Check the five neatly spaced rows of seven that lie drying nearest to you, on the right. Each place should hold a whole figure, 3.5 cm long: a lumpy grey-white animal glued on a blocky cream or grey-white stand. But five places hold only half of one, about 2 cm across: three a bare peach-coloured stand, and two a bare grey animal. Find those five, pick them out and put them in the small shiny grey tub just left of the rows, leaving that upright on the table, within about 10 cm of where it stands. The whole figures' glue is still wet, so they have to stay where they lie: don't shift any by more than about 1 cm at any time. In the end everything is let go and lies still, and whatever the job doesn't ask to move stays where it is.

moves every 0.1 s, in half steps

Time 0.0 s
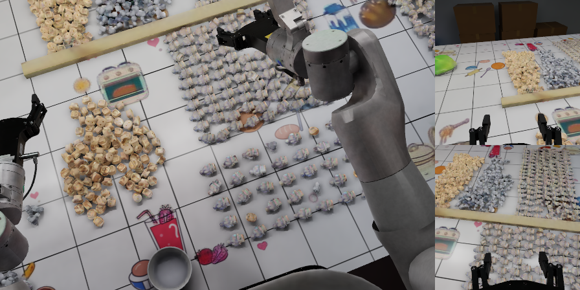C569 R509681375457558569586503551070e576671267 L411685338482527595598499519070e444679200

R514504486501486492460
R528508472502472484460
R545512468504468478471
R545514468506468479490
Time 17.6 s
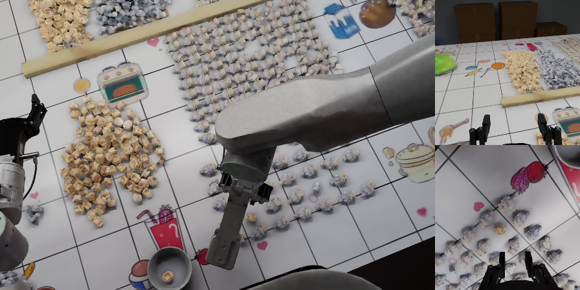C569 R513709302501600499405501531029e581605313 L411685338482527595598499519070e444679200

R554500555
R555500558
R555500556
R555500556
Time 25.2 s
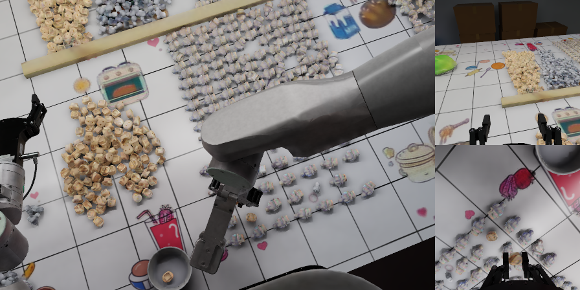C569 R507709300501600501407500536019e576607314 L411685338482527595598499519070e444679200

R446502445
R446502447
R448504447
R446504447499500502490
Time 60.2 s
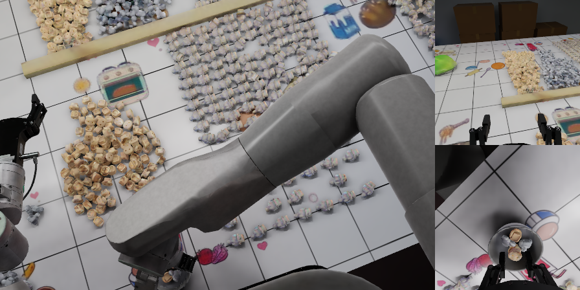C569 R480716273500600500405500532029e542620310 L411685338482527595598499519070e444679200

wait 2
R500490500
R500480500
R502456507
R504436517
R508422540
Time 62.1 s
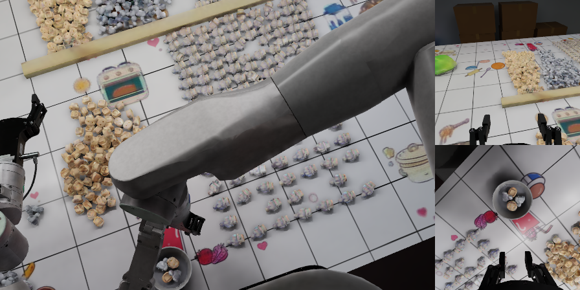C569 R483694285500600500405500532029e551601314 L411685338482527595598499519070e444679200

hold
hold
hold
hold
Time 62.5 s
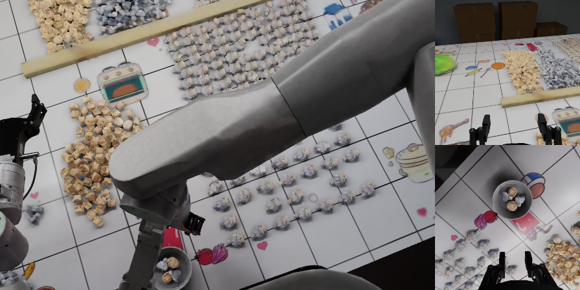C569 R483694285500600500405500532029e551601314 L411685338482527595598499519070e444679200

hold
hold
hold
hold
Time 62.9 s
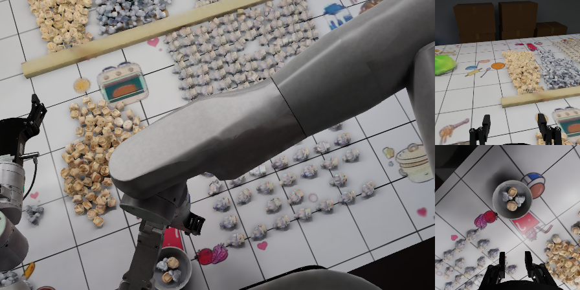C569 R483694285500600500405500532029e551601314 L411685338482527595598499519070e444679200

done
